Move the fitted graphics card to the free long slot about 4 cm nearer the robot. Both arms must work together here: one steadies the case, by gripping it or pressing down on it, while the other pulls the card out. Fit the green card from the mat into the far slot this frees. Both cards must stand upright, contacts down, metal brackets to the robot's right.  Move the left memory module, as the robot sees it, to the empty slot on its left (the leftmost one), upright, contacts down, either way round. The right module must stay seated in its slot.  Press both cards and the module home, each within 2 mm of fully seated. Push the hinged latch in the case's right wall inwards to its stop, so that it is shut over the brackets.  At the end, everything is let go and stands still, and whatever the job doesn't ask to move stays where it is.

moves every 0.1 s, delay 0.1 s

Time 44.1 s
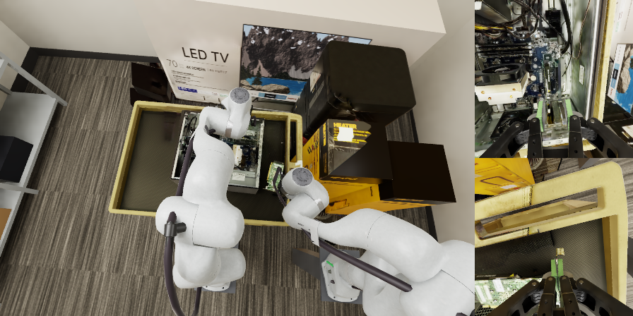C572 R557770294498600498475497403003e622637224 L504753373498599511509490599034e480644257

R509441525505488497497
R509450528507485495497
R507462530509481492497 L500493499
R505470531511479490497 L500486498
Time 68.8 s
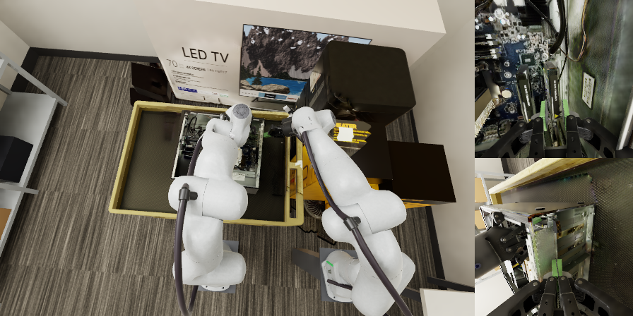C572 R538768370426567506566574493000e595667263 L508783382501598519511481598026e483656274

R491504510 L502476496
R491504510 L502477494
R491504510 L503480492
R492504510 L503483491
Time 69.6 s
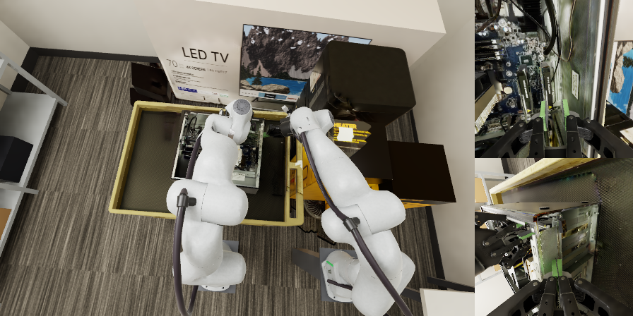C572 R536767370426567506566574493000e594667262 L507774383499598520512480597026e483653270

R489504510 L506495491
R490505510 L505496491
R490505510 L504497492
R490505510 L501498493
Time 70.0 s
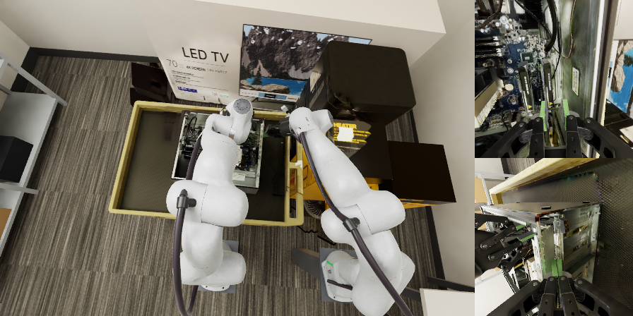C572 R535767370426567506567574493000e594667262 L509773382500598519511481598026e483653270

R491504509 L499500494
R491502508 L498501496
R492500506 L498501498
R492499505
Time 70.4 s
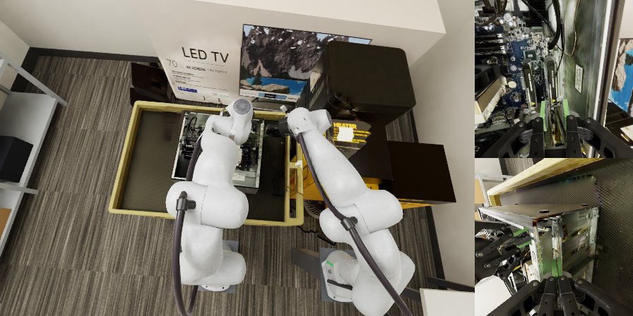C572 R535769371427568507568573493000e593668263 L509773380501598518511482598026e483652268

R493497504
R493496503 L500500502
R494495503 L501500502
R494495503 L501500502
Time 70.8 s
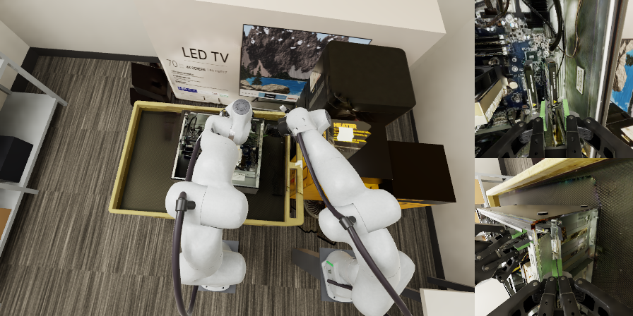C572 R534770372427568507568573493000e593669263 L509773380501598518511482598026e483652268

R494495503 L501500502
R494495503 L501500502
R494495503 L501500502
R494495503
R494495503
R494495503
R502497500500500501500 L500486497
R510499498499500500500 L499471494
R519497497499500500514 L498460491499498501500
R528496496 L495454486498497502500
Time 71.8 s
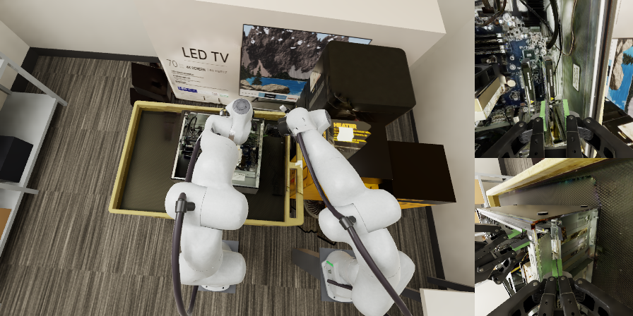C572 R534770372427568507568573493000e593669263 L509770381502598520511480597026e483650267

R536491495499500500524 L491460483495492503500
R539485492499500501512 L489468482494487503500
R542480488500499500540 L487479483492481504500
R545477485500498500532 L486486485492478505500
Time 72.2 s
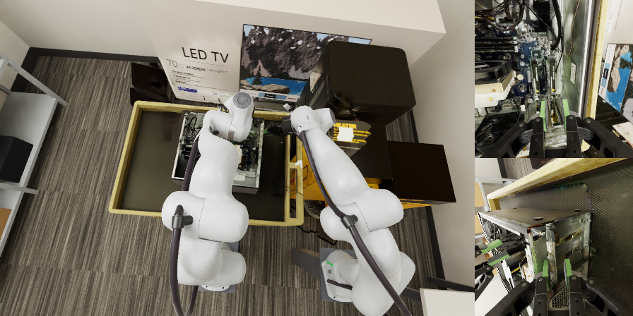C572 R540768374428569508568573492025e595668263 L507758377499599517504483598026e483646260

R546475481499498500540 L484491488491475506500
R546475479499498501540 L482493492491474508500
R537482479499498501537 L480494494490473509495
R528490480499498500525 L479495496490472510495
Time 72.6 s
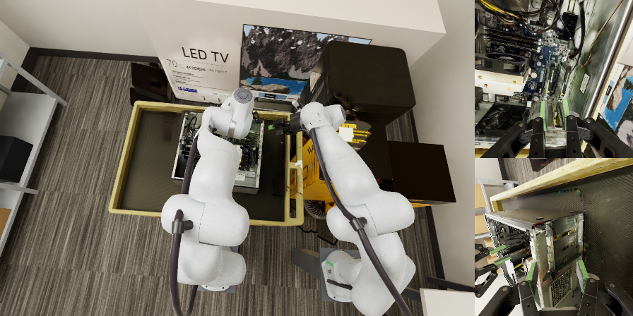C572 R548761375428569509568573491069e598664262 L504755371494600507482492598026e484645258

R520497481499497500512 L477497499490471511493
R516501481499497500500 L477500501490471512500
R516502482499497500500 L477503502490470512500
R516502483 L477504503490470512500
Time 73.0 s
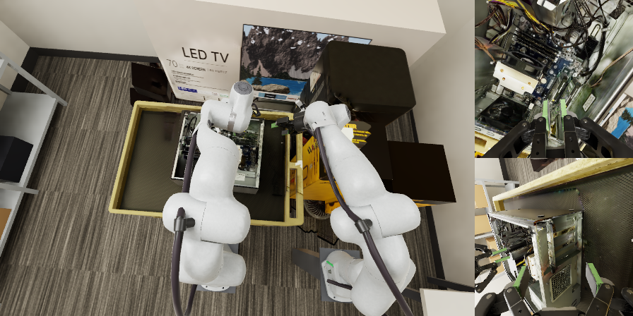C572 R551759374427568508568573491087e600662261 L499754367489599493455501589019e484646260

R515500486 L476504503489470512500
R512498489 L477503502489470512500
R507498493 L478502502489470512500
R503499497 L480502501489470511500
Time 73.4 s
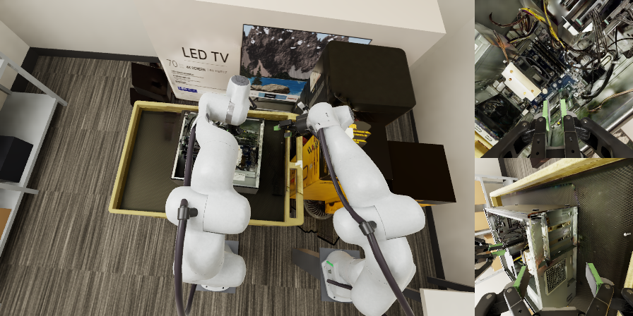C572 R554760370427568507568573492087e601660260 L493754364486597479431506572019e485650265

L482502500489470510494
R498502501 L483502500489469510494
R498503502 L484502500489470510493
R498503502 L484503500489470510500e513528529
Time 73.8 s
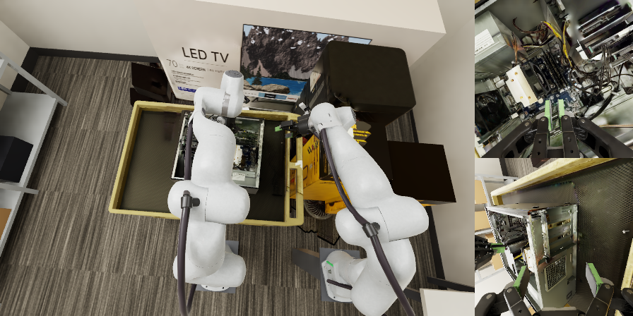C572 R555759369427568506568573492087e602659259 L487754361487593464413507549013e485654271

R498503502 L485506500490472509500e525530527
R498503502 L485508500490474510500
R498503502 L488514500492479510500
R499503503 L492519501493483511500
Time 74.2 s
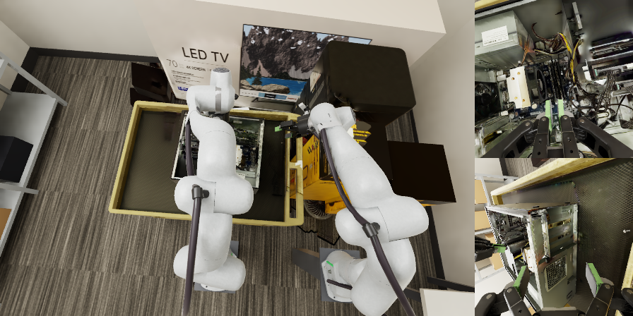C572 R555759369427568506568573492087e602659259 L483756358495589454404508526012e487658276

R500502503 L495530502495489509500e534531519
R500502503 L496537501496493508500
R500502503 L497541501497497507500
R500502503 L497544501499499506500
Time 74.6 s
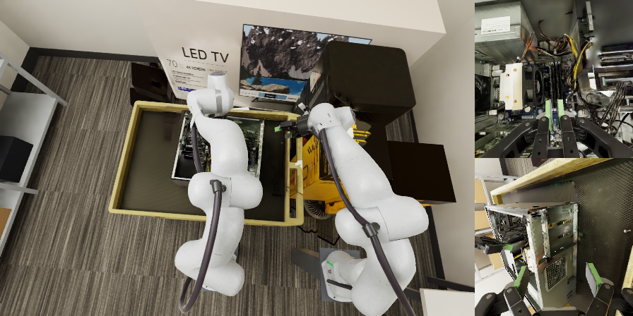C572 R555759369427568506568573492087e602659259 L481764357499586448401505511012e496665280

R500501503 L496545501500500505500e526526511
R500501504 L495545498500500505500e529526509
R500500503 L494545497500501505500
R500500503 L495545497500501506500
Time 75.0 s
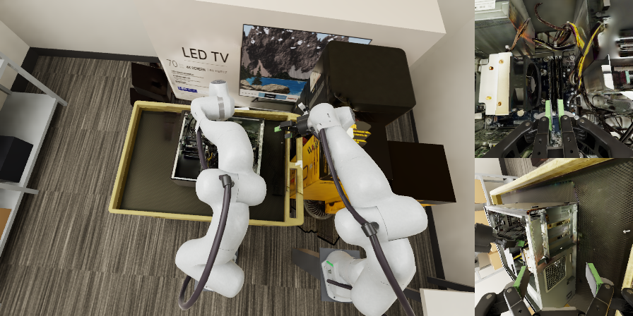C572 R554760369427568506568573492087e602659259 L482778356499585448401505510012e500671283

L496532498500501505500
L495518499499501504500e516516504
L495506500500501504500e514510501
L495499502500501504500
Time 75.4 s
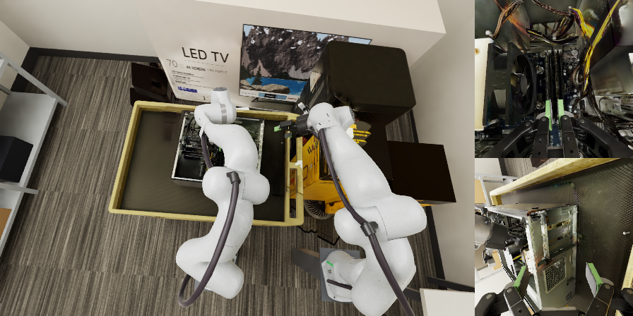C572 R554760370427568506568573493087e602660260 L481788355498585448401504510012e504676285

L496497501500501504500
L497498501500501504500
L498500500499501503500
L499502499
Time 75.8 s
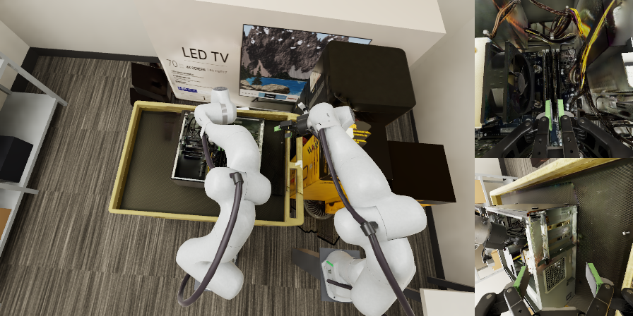C572 R555760370427568506568573493087e602660260 L481787356496586449401502510012e505676285

L499502498
hold
hold
L500498501
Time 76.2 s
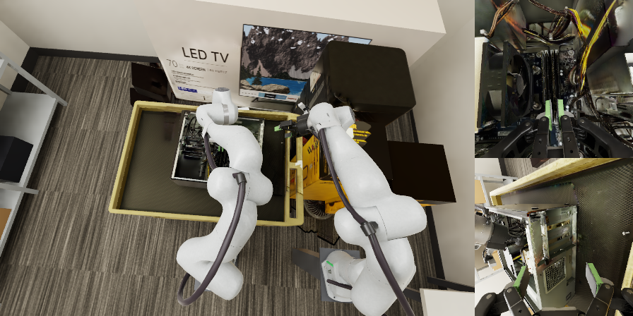C572 R555760370427568507568573493087e602660260 L480788355494585448401500511012e507677285

L501498502
L501498502
L501498502
L500499502
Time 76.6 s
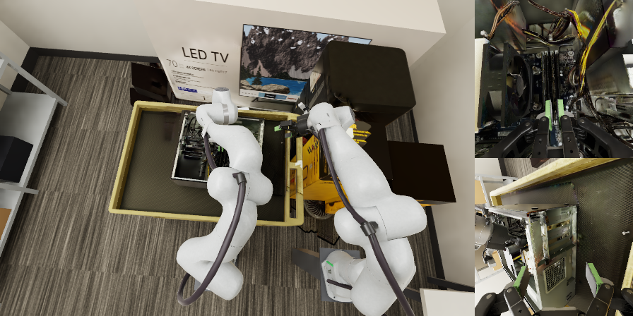C572 R555760370427568507568573492087e602660260 L480787355495585447401500511012e507677285

hold
hold
hold
hold
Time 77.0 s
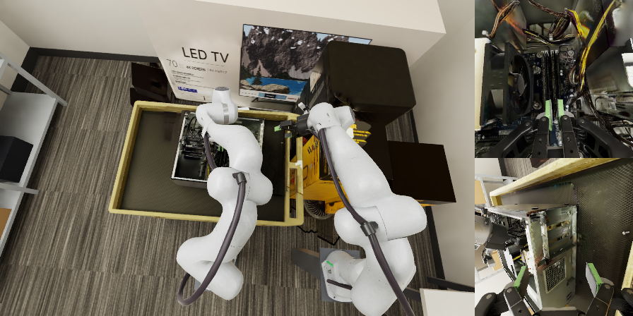C572 R555760370427568507568573492087e602660260 L480787356495585448401500511012e507677285

hold
hold
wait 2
L501504500
L500506500
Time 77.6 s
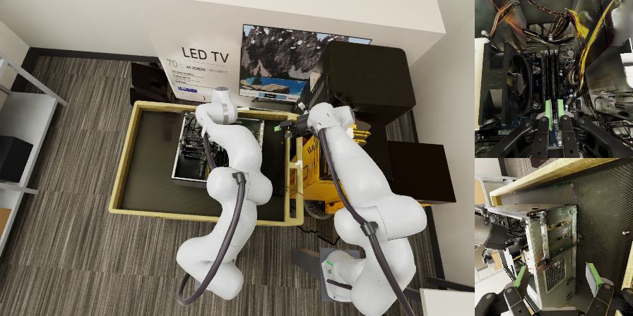C572 R555760370427568507568573492087e602660260 L480787356495585447401501511012e506677285

L499505500
L499504501e507506501
L500503502e507505500
L499501502
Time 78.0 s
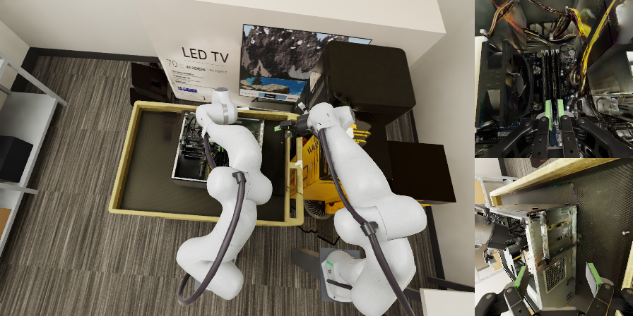C572 R555760370427568507568573492087e602660260 L481788355495585447401501510012e506678286

hold
hold
L499498499
hold
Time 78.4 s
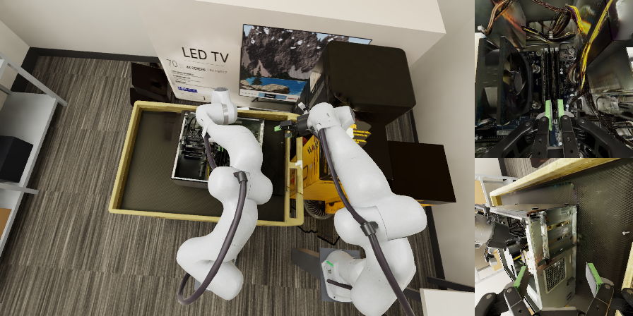C572 R555760370427568507568573492087e602660260 L480789356496585447401501510012e507679286

hold
hold
L499501498
L499501498
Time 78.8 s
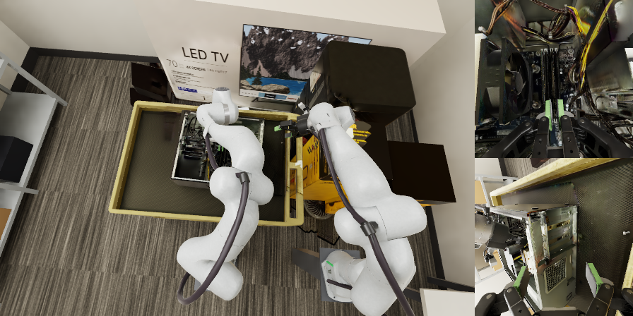C572 R554760370427568507568573492087e602660260 L480788356494585447401500511012e508679286

hold
L500503499
L500505499
L500508499
L500510499e511511501
L500511499e513513501
L499510499
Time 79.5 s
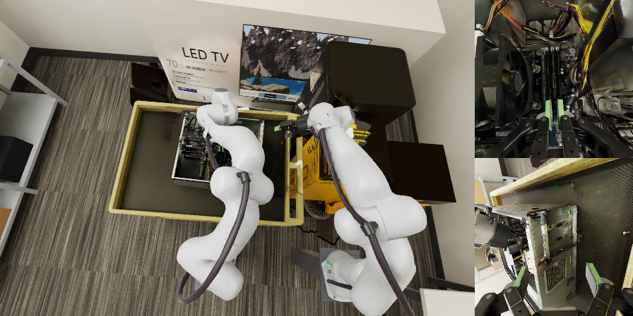C572 R554760370427568506568573492087e602660260 L481790356496585447401502510012e509681286

L499508499
L501505499
hold
hold
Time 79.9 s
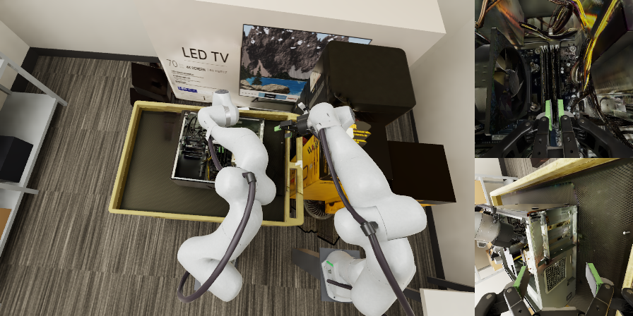C572 R554760370427568506568573492087e602660260 L481793355495585447401501511012e511683286

hold
L500499501500500501488
L500500500500500501488
L500500500500500501488
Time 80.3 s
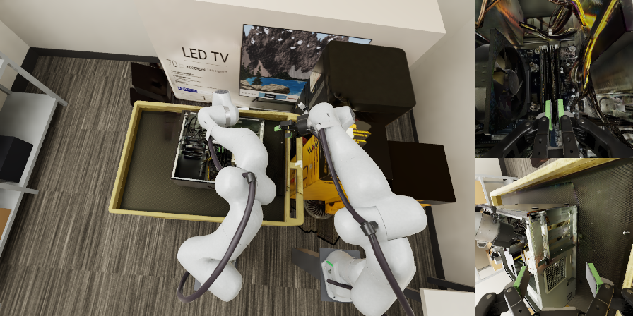C572 R554760370427568506568573492087e602660260 L480792355495585447401501511012e511683286

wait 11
L500495500
L500491500
L500486500
L500481500e507498495
L500477500e508497495
L500474500
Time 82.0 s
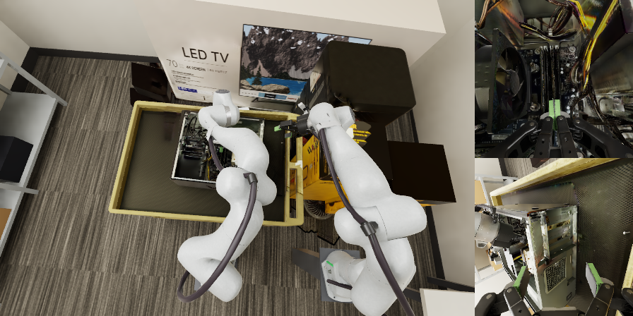C572 R554760370427568506568573492087e602660260 L480792355494585447401500511002e512684286

L500479500
L501489500500500497498
L502495499499500495498
L502497499499500495498
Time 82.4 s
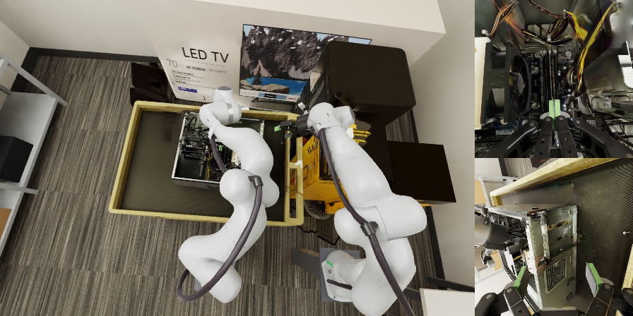C572 R554760370427568506568573492087e602660260 L480786356491585448401496511002e515683284

L502497499499500495498
L502497499499500495498
L502497500500500496498
L501498501500500497498
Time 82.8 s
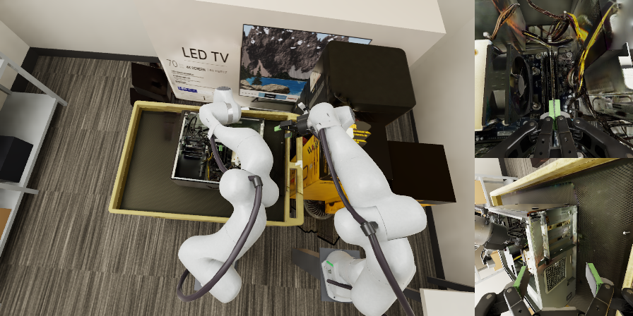C572 R554760370427568506568573492087e602660260 L480786355492584447401498511002e515683284

L501498501
L502498500
L502499500
L502499499
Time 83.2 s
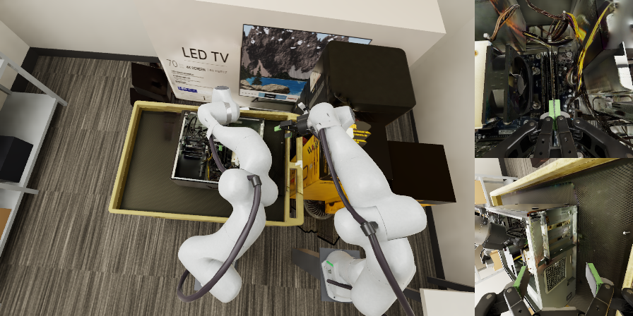C572 R554760370427568506568573492087e602660260 L480785356494585447401500511002e514683285

hold
hold
hold
hold
hold
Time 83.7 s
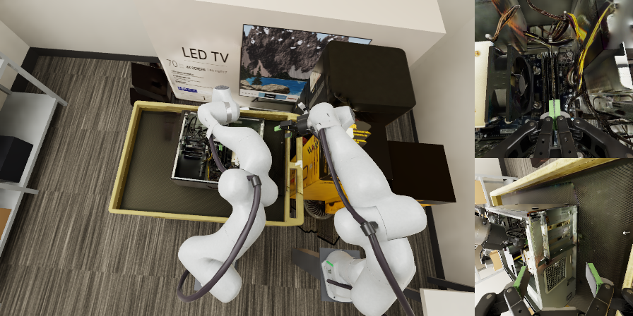C572 R554760370427568506568573492087e602660260 L480785356494585447401500511002e514682285

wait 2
L496501499498500500498
L493501499496500500498
L491501499496500501498
L490503501496500501498e499517509
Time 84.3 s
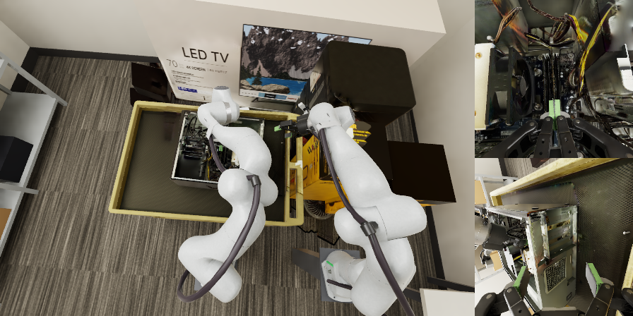C572 R554760370427568506568573492087e602660260 L480785355495584446401501510002e513683285

L490505503496501502498e502521509
L492508504497502502498
L493512506498502503498
L494512506499502503498
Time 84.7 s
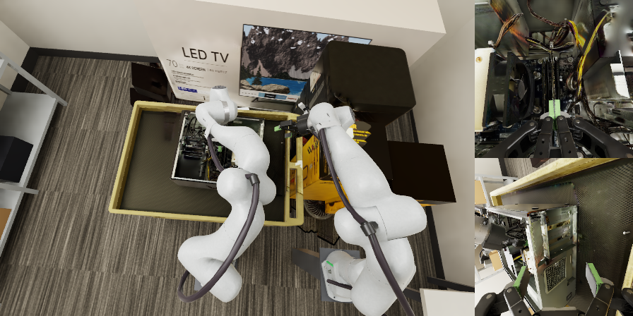C572 R554760370427568506568573492087e602660260 L479785354497582443400503509002e512684286

L494509506499502503498
L494507506
L494505506
L494504506
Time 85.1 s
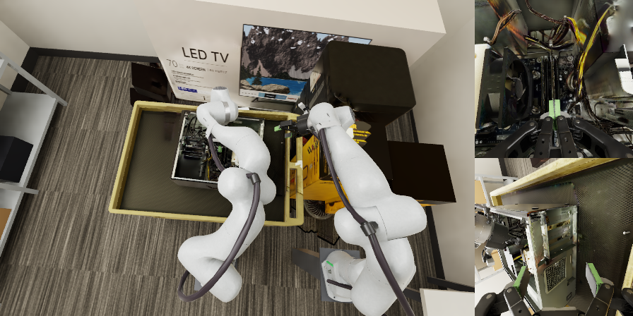C572 R554760370427568506568573492087e602660260 L479787354496582443400502510002e513686287

L494504506
L494504505
L496504503
L498503502
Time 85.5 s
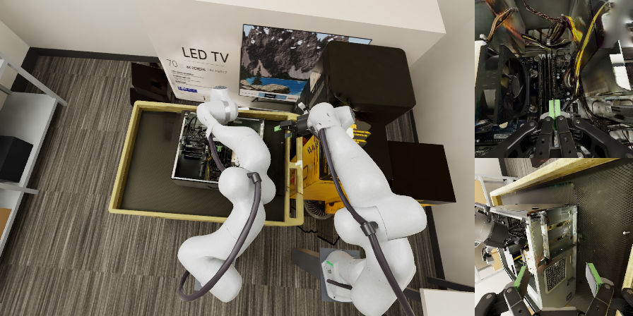C572 R554760370427568506568573492087e602660260 L478787355495582443401501510002e513687287

hold
hold
L501497499
L501497499
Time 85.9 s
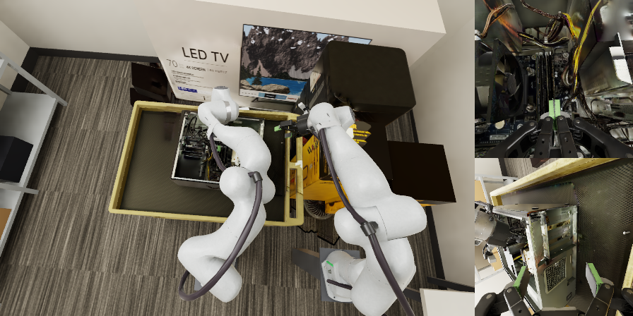C572 R554760370427568506568573492087e602660260 L478788356493581442401499511002e514689288

L501498498
L501499498
L501499498
L501499498
L501499498
L501499498
L501499498
L501499498
L501499498
L501500498
L501500498
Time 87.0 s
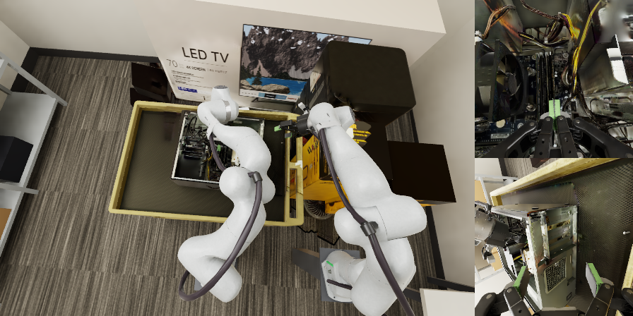C572 R554760370427568506568573492087e602660260 L478788356493582443401500511002e513689288

L501501498
L501501499
L501502500
L501502502
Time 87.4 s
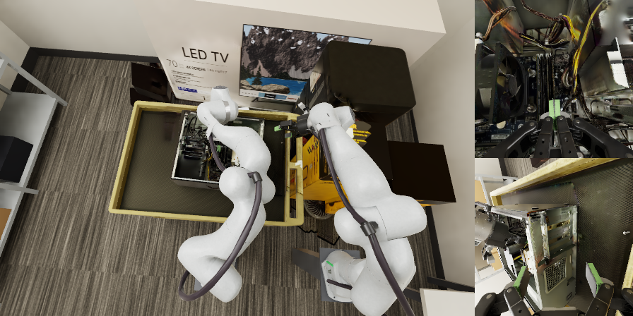C572 R554760370427568506568573492087e602660260 L478788355494582442401500511002e513689288

L500502504
L500502505
L499502505e503508502
L499502505e503508502
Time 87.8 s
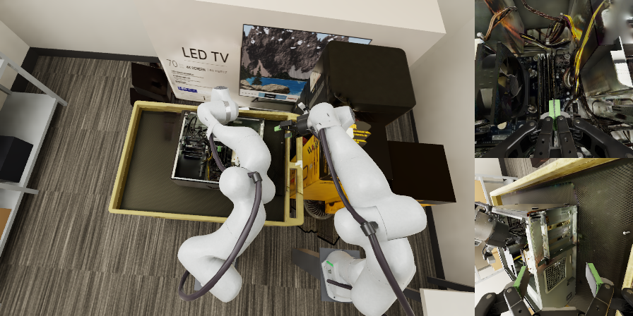C572 R555760370427568506568573492087e602660260 L478788355494581442401501511002e513689288

L498501505
L497501504
L496501504
L497502503
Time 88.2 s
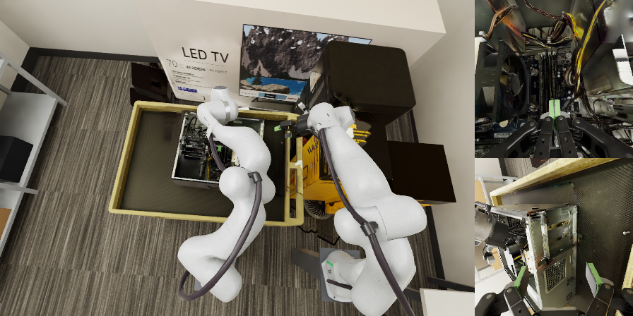C572 R555760370427568506568573492087e602660260 L479788356496582443401502510002e513689288

L497502503
L498503502
L499502503
L499501502
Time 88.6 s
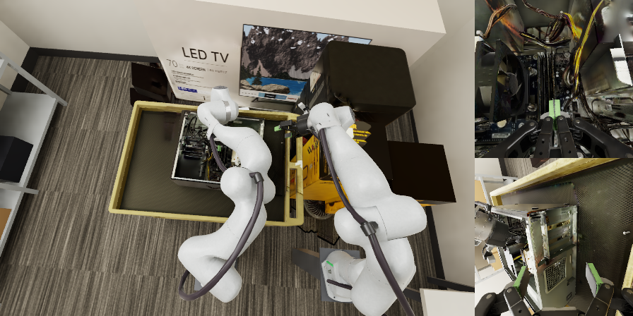C572 R555760370427568506568573492087e602660260 L478788356494582443401500511002e514690288

L499500502
hold
hold
hold
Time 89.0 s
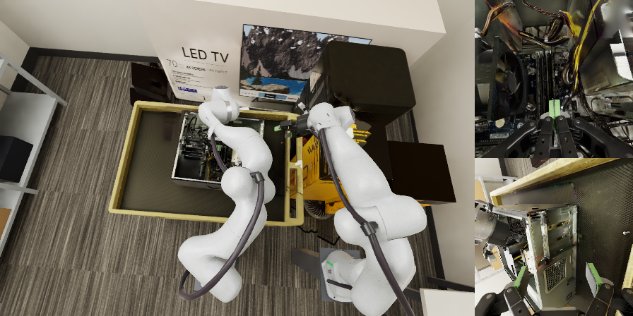C572 R555760370427568506568573492087e602660260 L478789356493582443401499511002e514691288

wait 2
L500501500502499499498
L500503500503499499498
L500504499504500499498
L500506499505500499498
L500507499506500499498e513496491
L501508498507500499498e516496490
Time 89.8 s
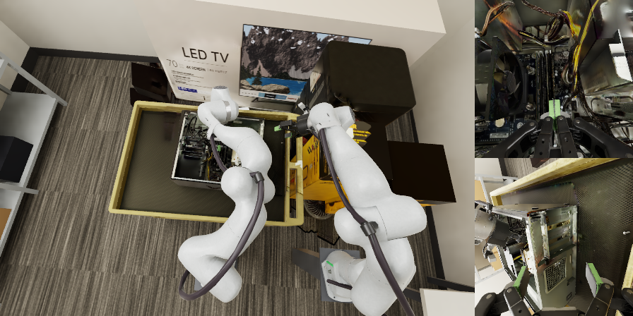C572 R555760370427568506568573492087e602660260 L478789356494582443401501511002e515691288

L501511498506500500498
L500514498505501501498
L500514498504501502498
L499515498503501502498
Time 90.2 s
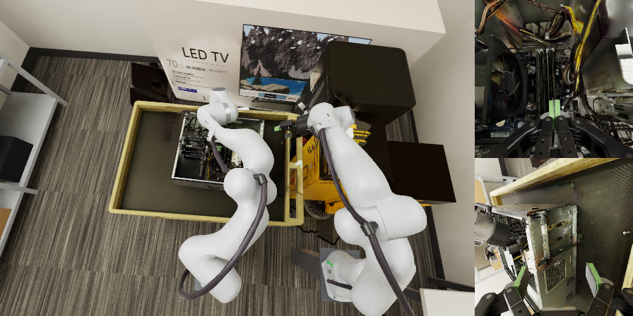C572 R555760370427568506568573492087e602660260 L478790356496584446401502510002e516691287

L500516498503501502498
L500515498
L500517498e512511497
L500520498e513513497
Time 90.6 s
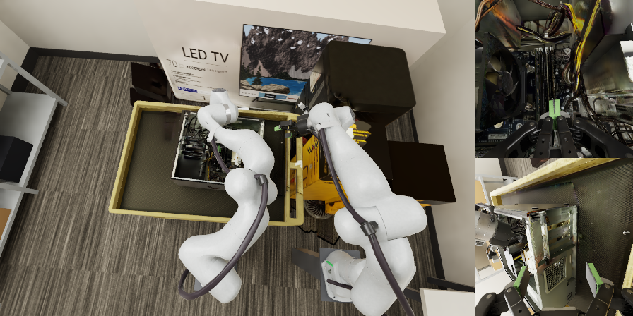C572 R555760370427568506568573492087e602660260 L478791356496584446401502511002e517691287

L500521497
L500520497
L500519497
L500516497
